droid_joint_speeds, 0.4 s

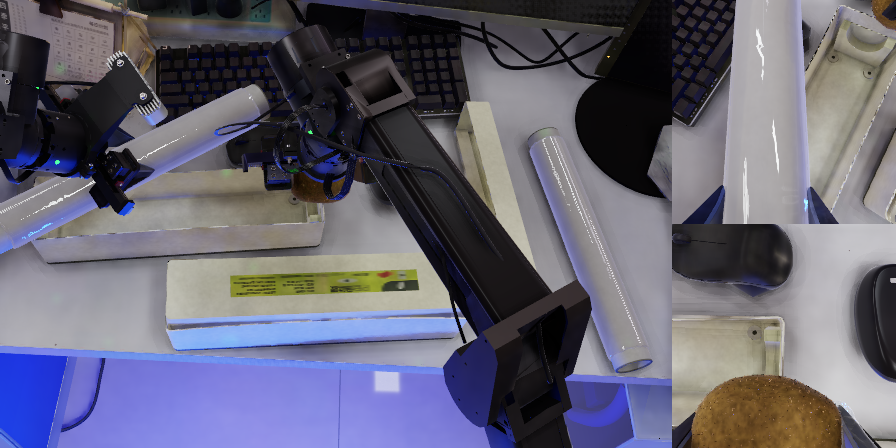R joints 28 137 141 -74 8 20, 482 -79 124, 33 3 -95, 9 -100 0, 63. L joints -12 113 98 -38 26 38, 488 127 151, 39 -53 -75, -84 -54 -5, 41. Camera 9 -11 848, 49 -10 -87, -5 -100 8

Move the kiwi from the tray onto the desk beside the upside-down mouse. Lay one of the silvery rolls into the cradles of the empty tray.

[-0.25, -0.19, -0.39, 0.02, -0.12, -0.20, 0.50, 0.03, 0.31, 0.52, -0.54, 0.21, 0.51, 1.00]
